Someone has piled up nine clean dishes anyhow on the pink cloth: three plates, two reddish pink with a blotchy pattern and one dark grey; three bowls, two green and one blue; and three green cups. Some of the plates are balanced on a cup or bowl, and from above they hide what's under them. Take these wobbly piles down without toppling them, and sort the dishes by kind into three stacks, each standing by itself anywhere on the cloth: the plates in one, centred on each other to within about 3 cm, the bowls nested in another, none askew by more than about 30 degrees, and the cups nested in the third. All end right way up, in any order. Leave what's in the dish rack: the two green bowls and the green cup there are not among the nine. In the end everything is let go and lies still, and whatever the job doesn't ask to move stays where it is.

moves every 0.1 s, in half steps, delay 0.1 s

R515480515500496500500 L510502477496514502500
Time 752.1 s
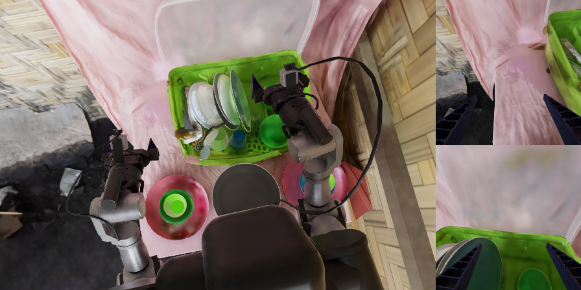C575 R539693359469529590595502532104e576711250 L432722311492559581600500509103e445717204

R529458531502492500500 L518504456491528505500
R530464525e545474533 L503504466493518505500e437484462
R528466521502496498500e543472528 L505504470496514504500e437480462
R530458523500492498500 L516506463495522506500
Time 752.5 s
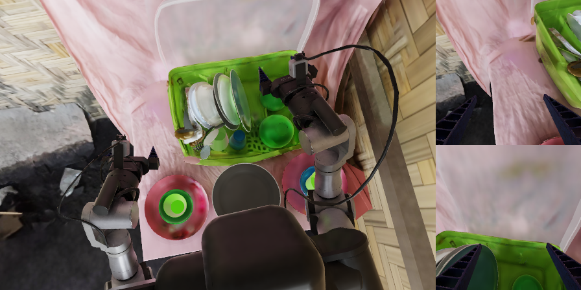C575 R543686363464529589593501537104e583706257 L435722304504562578600502494103e436715198

R540448526502494500500 L512506463493522505500
R540448520502494500500 L507502465494520503500
R542444518502492498500 L510504461493522505500
R541444516502494498500 L510506461493522505500
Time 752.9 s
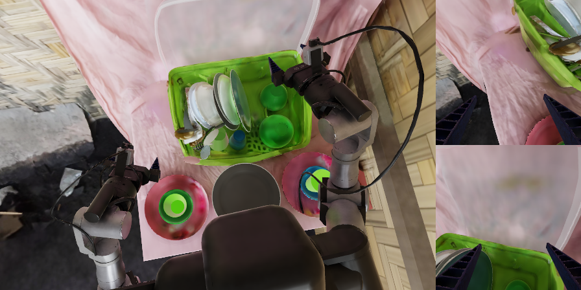C575 R550677366459528587591501542104e590700262 L438723297513565575598504479103e430712193

R541444510500496500500 L512506461493522505500
R542442504498494500500 L510504461493522505500
R542442504500496498500 L510504463494520503500
R542442500496498498500 L510504463494522503500
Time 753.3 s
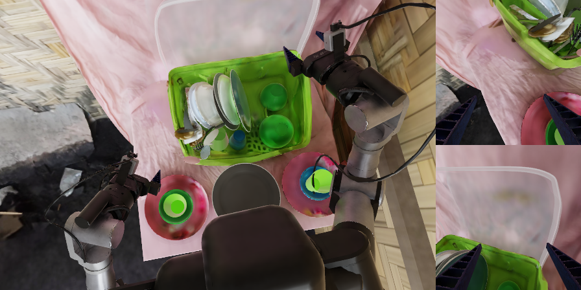C575 R559665368456529585589500547104e597690269 L442724289525569568592506461103e425708188

R541440494494496495500 L512506459493524505500
R541440496494498495500 L510506463493520505500
R539444494494498497500 L512506461493520505500
R539440492494496497500 L512504459493524505500
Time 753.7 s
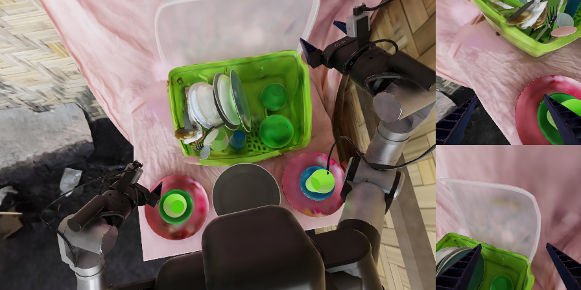C575 R566654366454535582587500549104e603679274 L445725281533572560584507446103e420705185

R539442492494498497500 L510504463493522505500
R539442492492498497500 L510506463491520505500e469474487
R539440492492496497500e536420502 L512506459492524503500e467470485
R537442494494498497500e539422494 L512506463494522503500
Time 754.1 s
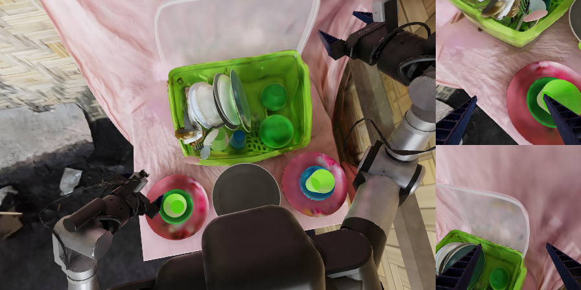C575 R573644365453539579586500551104e607668276 L447725274540576552575506434103e416701183

R522472498 L512506459493524505500
R506494501 L519506446491532507500
L509504467494520503500e473470491
Re515490487 L507504471494516503500e473468491
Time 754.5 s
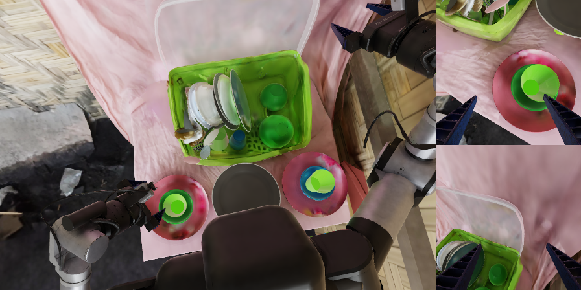C575 R577638364453541578586500551104e611659275 L451726265546580539560505420103e412696181

Re517490486 L511506465494520503500
R504504500 L514506463494522503500
L506504478496512504500
L506502482498508504500e482476496
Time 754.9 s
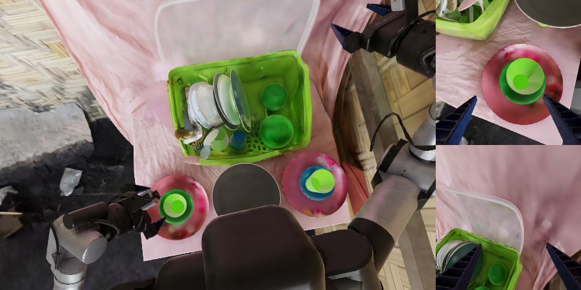C575 R577639364454542578586500551104e613658274 L453727259549582530549503413103e408692180

L508502481498510502500e478472496
Re515490487 L508504479496512502500
Re515490487 L506504484496510502500
L503502488498508502500
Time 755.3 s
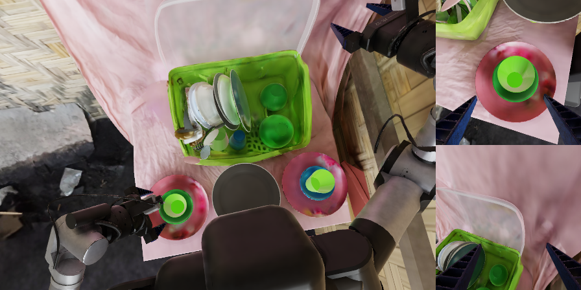C575 R577638364453541578586500551104e614658273 L454727256549583526544502410103e405689180

L503502488498506502500
L503502486498506502500
L505502486498508502500e486480501
L503502490498506502500e486478499
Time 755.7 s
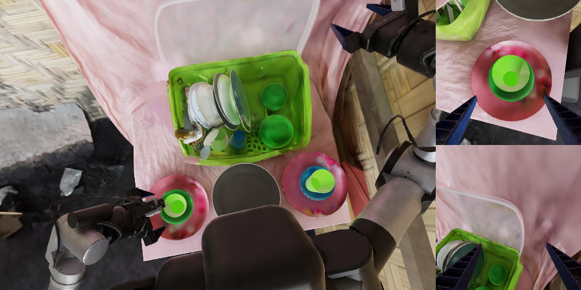C575 R577638364453541578586500551104e614657273 L455728254550584522539501408103e404687180

L500500496
hold
hold
hold
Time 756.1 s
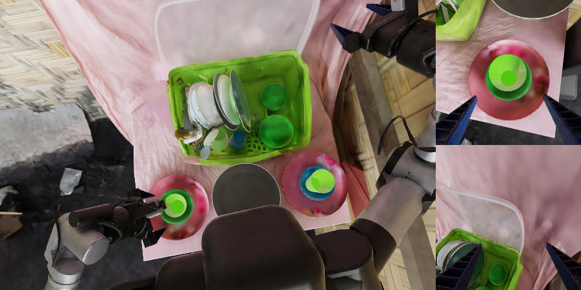C575 R577638364453541578586500551104e615657273 L455728253550584521538501407103e403686181

L512514505
L523526512
L535536515
L534540517
L531532513498500496500
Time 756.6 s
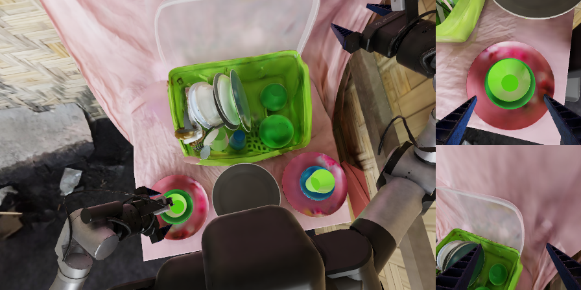C575 R577638364453541578586500551104e615657272 L460734256549584521538501408103e405689183

L523526510
L517526510
L516522506
L514518505
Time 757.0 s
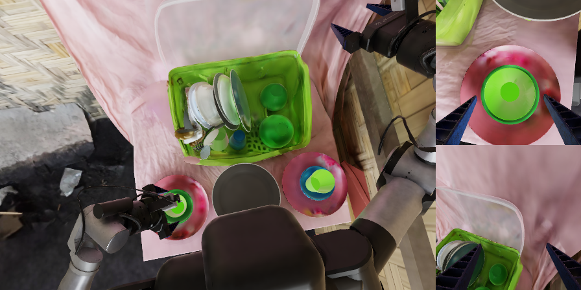C575 R577638364453541578586500551104e615657272 L464739258550584521538500408103e407693185

L510514505
L508512505
L508510503
L508510503
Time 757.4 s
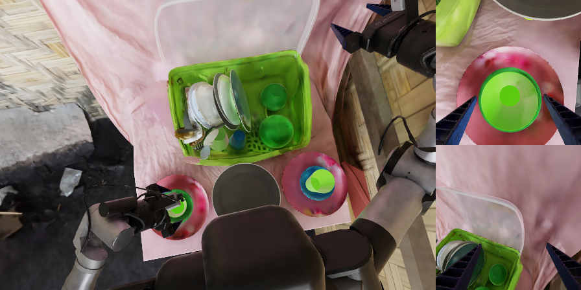C575 R577638364453541578586500551104e615657272 L466742258550584521538500408103e408694186

L508510505
L504506504
L502504502502500500460
L502504502502500500460
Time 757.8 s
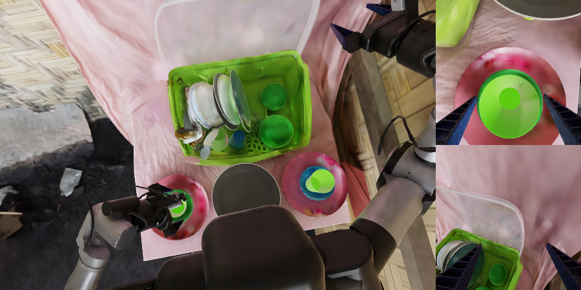C575 R577638364453541578586500551104e615657272 L466743259550584521538501408091e409695186

L504502498500500500460
L502500500500500500460
L502500500500500500460
L502500498500500500460
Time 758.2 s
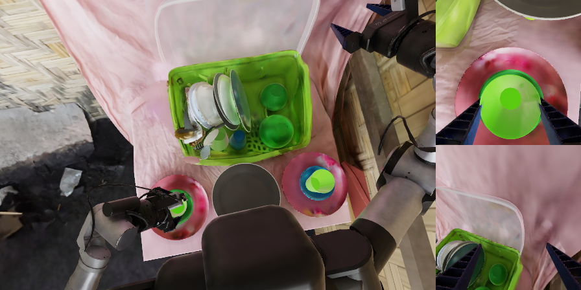C575 R577638364453541578586500551104e615657272 L467744259550584522538501408076e409695186

L500484498
L500468500
L498444504500498500490
L498428504500494500490
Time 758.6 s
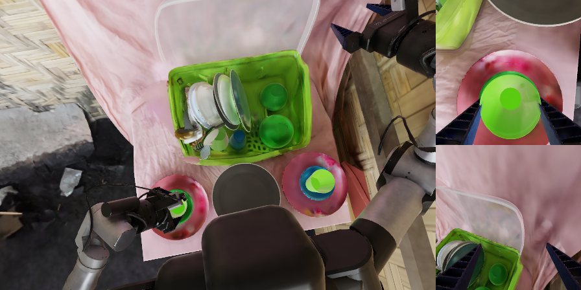C575 R577638364453541578586500551104e615657272 L467739259551584521539500408076e408695188

L482430536504490502490
L471440570504486502490
L466464579502486500490
L469484575502488500490
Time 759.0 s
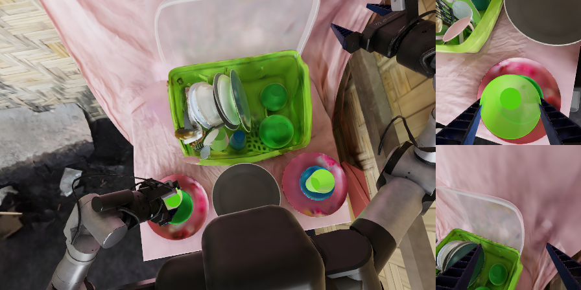C575 R577638364453541578586500551104e615657272 L463726269549583526547500412076e404691198

L469494569500488500490e488484543
L482496544500492500490e487482527
L482498544500492500490
L476500558500492498490
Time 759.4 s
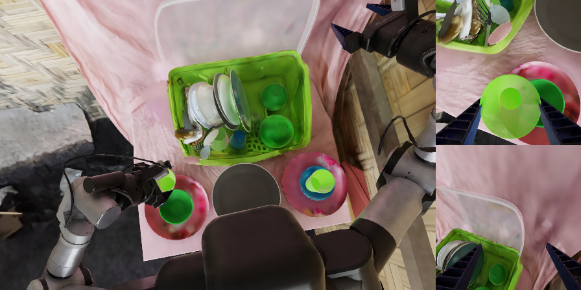C575 R577638364453541578586500551104e615657272 L459725280547583529553500415076e402689207

L471498572502488498490
L481498546500492500490
L484498545500492500490
L478500558500490500490
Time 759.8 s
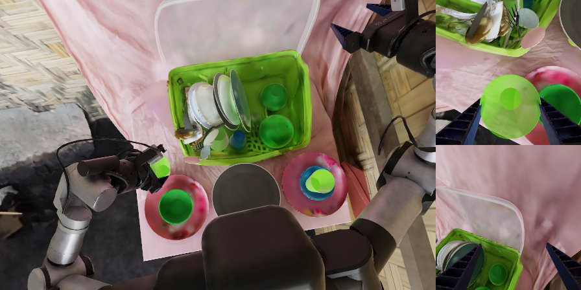C575 R577638364453541578586500551104e615657272 L454725290545583532557500418076e403689213

L473500570500490498490
L483498547500494498490
L481500546500492500490
L476502558500490500490
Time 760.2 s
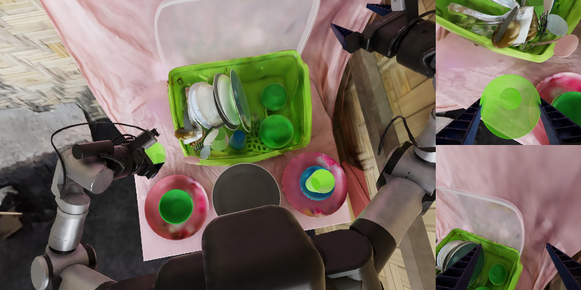C575 R577638364453541578586500551104e615657272 L450725302544583535563500422076e404688220

L473502570502488498490
L483500547502492498490
L484504545500492500490
L476510558500492500490
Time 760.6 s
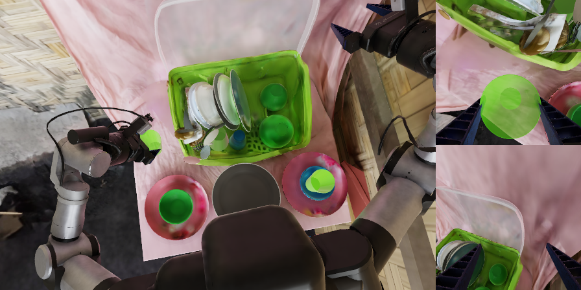C575 R577638364453541578586500551104e615657272 L445726312541583538568500426076e406686227

L473512570500490500490
L482508544500492500490
L484514543500492498490
L479524554500490498490
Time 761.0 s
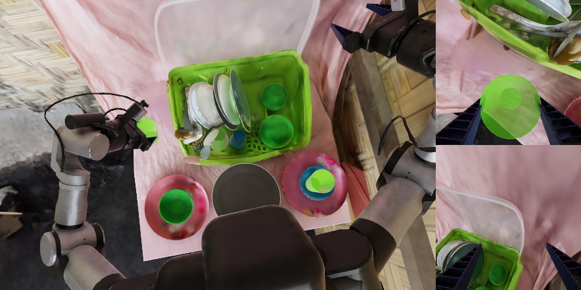C575 R577638364453541578586500551104e615657272 L441728322540583540571500430076e409685233

L476528558500488500490
L484518541500492500490
L489522527500494500490
L490526523
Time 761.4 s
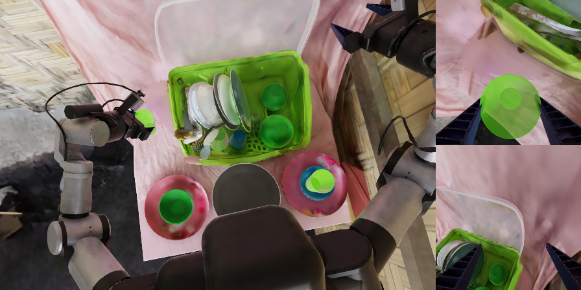C575 R577638364453541578586500551104e615657272 L437733332537582543576500435076e413685239

L492528519500496498490
L492522517500494498490
L495518514
L497514512
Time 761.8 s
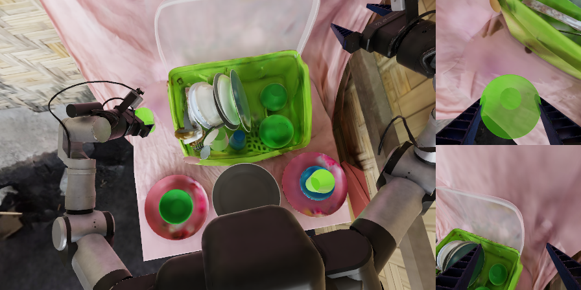C575 R577638364453541578586500551104e615657272 L436738335537582544577499437076e415685241

L497510510500496500490
L497508508
L497508508
L497510508
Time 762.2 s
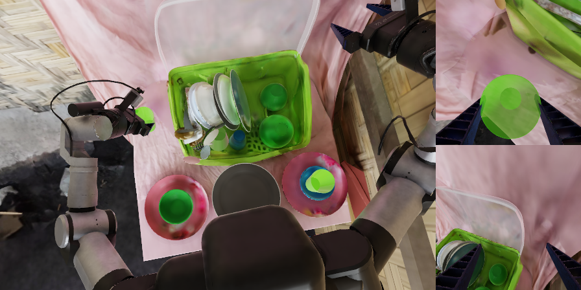C575 R577638364453541578586500551104e615657272 L435740337536582544578499438076e416685242

L497510508502498500490
L497504506
L498502502
hold
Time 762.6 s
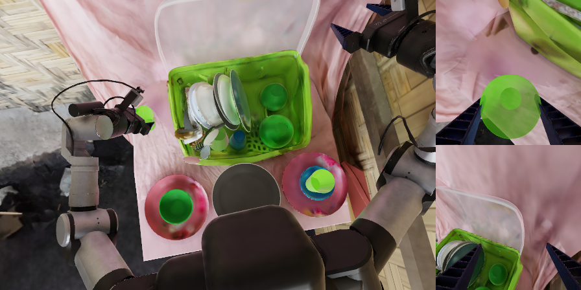C575 R577638364453541578586500551104e615657272 L435741338536582545579500439076e417685243

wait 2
L500508500
L500514500
L498516498502500502490
L496514498
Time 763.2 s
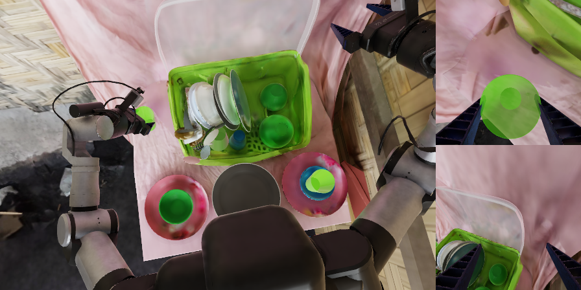C575 R577638364453541578586500551104e615657272 L435743338535582546579500439076e417686243

L500514498
L500514500
L498512498500500500528
L498508498500500500528
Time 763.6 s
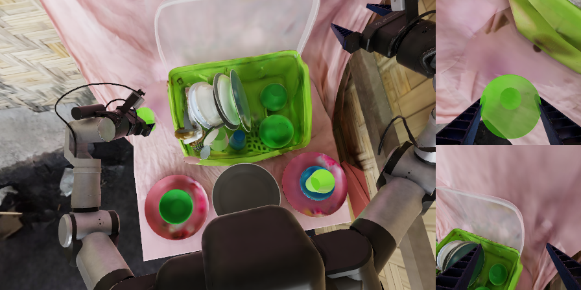C575 R577638364453541578586500551104e615657272 L435745338535582546579501438079e417687242

L500504500500500500524
L500502500500498500506
hold
hold
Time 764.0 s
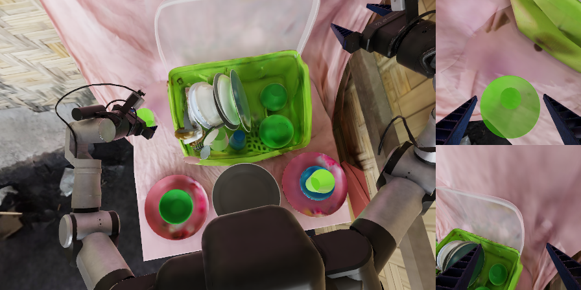C575 R577638364453541578586500551104e615657272 L435746338535582546579501439103e417687242

hold
hold
L495478493
L491458489
L488436483
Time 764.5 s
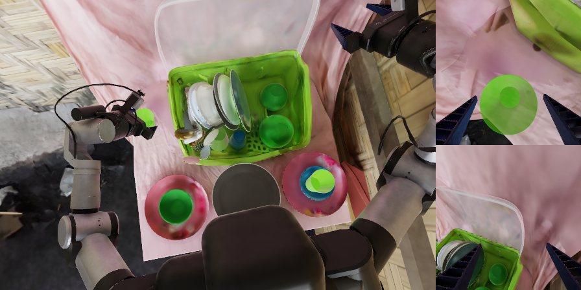C575 R577638364453541578586500551104e615657272 L434743337534582546579501439103e416687241

L488428477498502500500
L496450455494502501460
L508474438490502501460
L515492425488502501460
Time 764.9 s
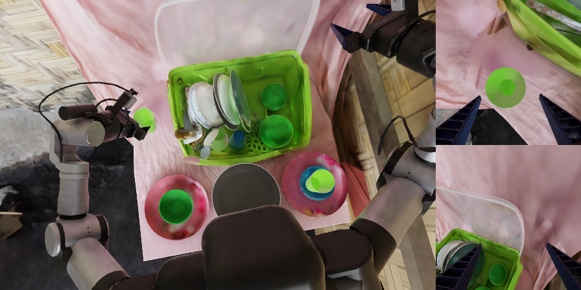C575 R577638364453541578586500551104e615657272 L434732328535584542579498438071e410684237

L508492455494500501470
L510502455494502501482
L514510441490502501493
L517516429488502501500
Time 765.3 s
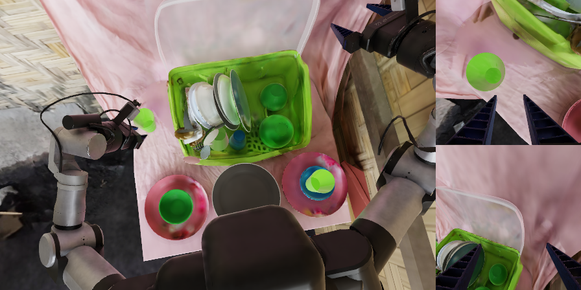C575 R577638364453541578586500551104e615657272 L436733317534586537579495438042e407686231

L513508453492500501500
L511510453492500501500
L514514441490502501500
L517518427488502501500
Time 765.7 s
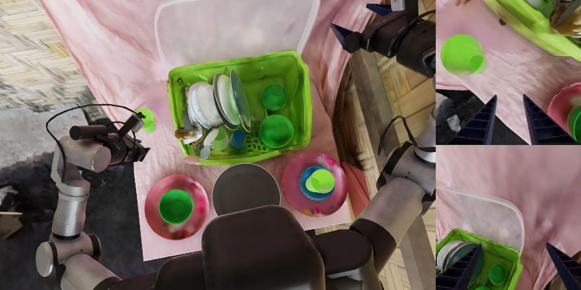C575 R577638364453541578586500551104e615657272 L439735307534589532578492438042e406687226

L513510453492500501500
L513510453492502501500
L516514441490502501500
L517520427488502501500
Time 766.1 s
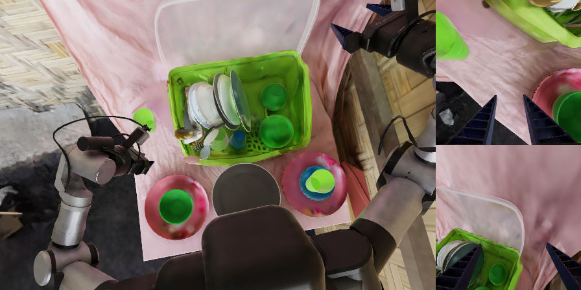C575 R577638364453541578586500551104e615657272 L442738294534591524578487438042e404688219

L511512453492500501500e485490472
L513510453492500501500e482486474
L516514441492502501500
L519518432490502501500
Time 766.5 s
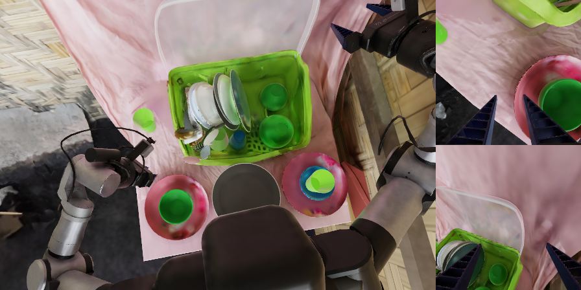C575 R577638364453541578586500551104e615657272 L445741283534592518578484439042e402688214

L513512451492500501500
L510510461492502501500
L508510463494502501500e487484485
L508510463494500501500e485482485
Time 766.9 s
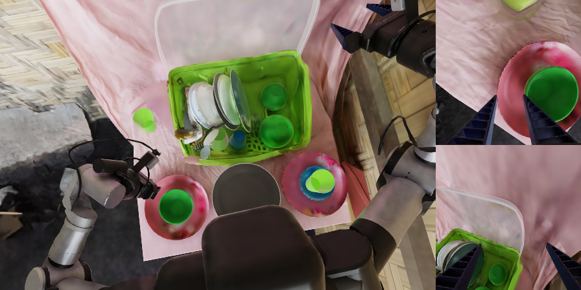C575 R577638364453541578586500551104e615657272 L448743274533593513577481440042e401687209

L507508469494500501500
L508506477
L506504480
L502504484498500500500
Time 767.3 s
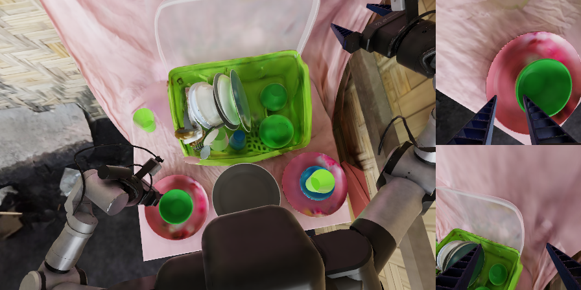C575 R577638364453541578586500551104e615657272 L449745269533594511577480440042e400686207

L501502488498500500500
L501502488e492486499
L503502488498500500500e492486499
L503504486496502502500
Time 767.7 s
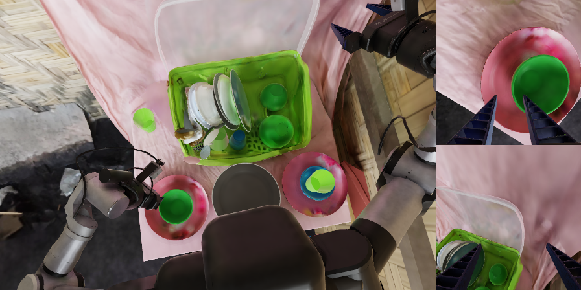C575 R577638364453541578586500551104e615657272 L450745267533594510577479440042e399685205

L503500492
hold
hold
hold
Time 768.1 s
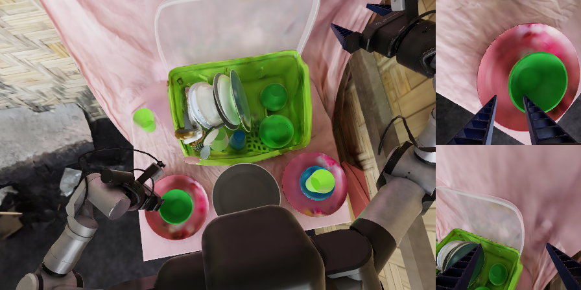C575 R577638364453541578586500551104e615657272 L450746266533594508577479440042e399685206

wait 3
L506516501
L512528503498498500500
L512524501
L508520503
L508520503
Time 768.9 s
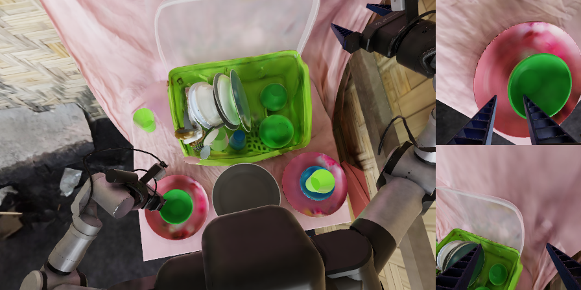C575 R577638364453541578586500551104e615657272 L451750266532594508578478441042e400687206

L510520501
L508516501
L506514501498500498500
L506514501
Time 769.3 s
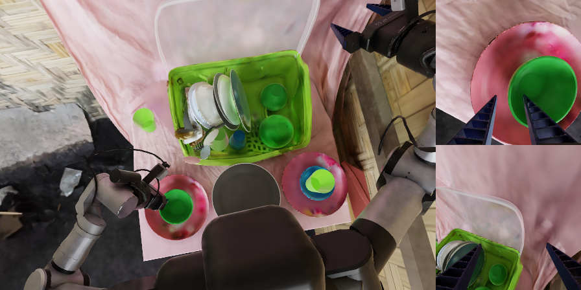C575 R577638364453541578586500551104e615657272 L453753266533594507577478441042e401688206

L506514503
L506510503
L504508502500500500460
L504506502500500500460
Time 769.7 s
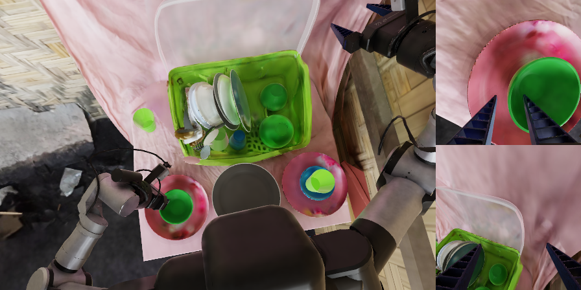C575 R577638364453541578586500551104e615657272 L453755266533594507577477441028e402689207

L502504502500500500473
L502502502500500498493
L502500502500500498495
L502500502500500500495
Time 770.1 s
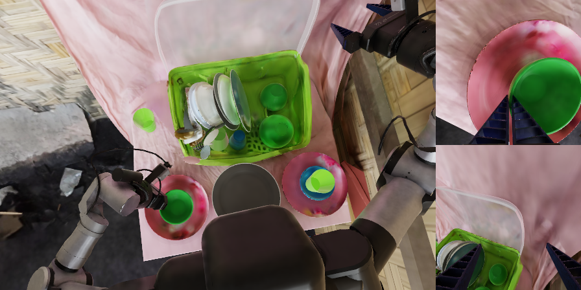C575 R577638364453541578586500551104e615657272 L454755267533594506577477441006e402689207

L502500500502500500495
hold
L500488498
L498474500
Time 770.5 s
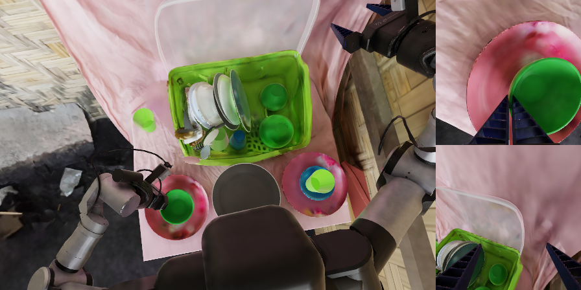C575 R577638364453541578586500551104e615657272 L454755266533594507577477441006e402689207

L496450500500494500495
L496434500500490500495
L482442522502482502495
L469456545502476502495
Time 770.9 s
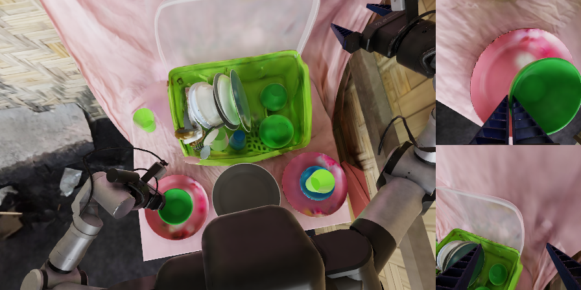C575 R577638364453541578586500551104e615657272 L453744267533594509582476447006e400686208

L470470543502480500495
L467482549502480500495
L462492557500476502495e495482526
L462494561500476502495e495482530
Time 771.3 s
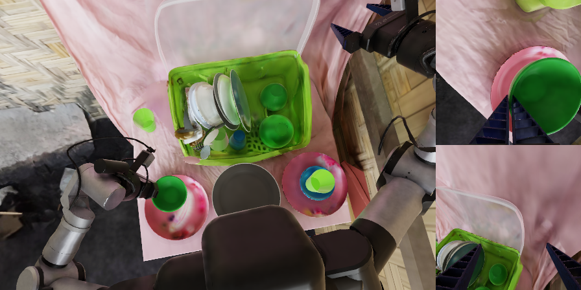C575 R577638364453541578586500551104e615657272 L447740276531594514588477459006e399684211

L462498559500476500495
L464502563500474500495
L466502559502476500495
L468508557502476500495
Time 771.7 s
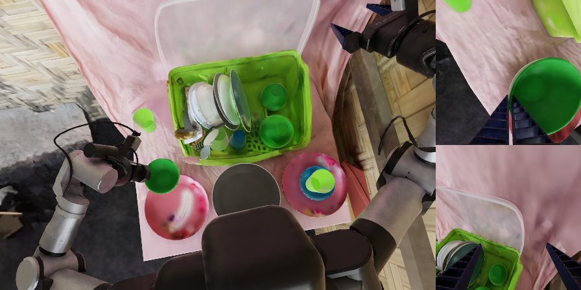C575 R577638364453541578586500551104e615657272 L439740288528594519594477475006e400682218

L468516557500476500495
L473518554500478500495
L483510532500486500495
L488516519500488500495
